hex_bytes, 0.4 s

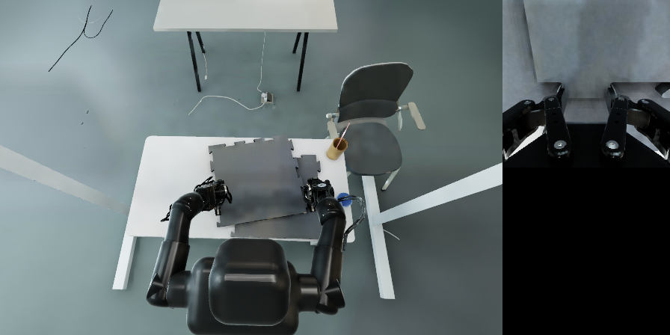R 287 1272 312, 8 100 1, -16 0 99, 49. L -206 1275 294, -17 99 -2, -16 -1 99, 48. Camera 1303, -1 93 38, 100 1 0

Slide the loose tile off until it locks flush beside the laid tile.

96F6BF7D37F78B4850EE495D7678277E07F385DF3D
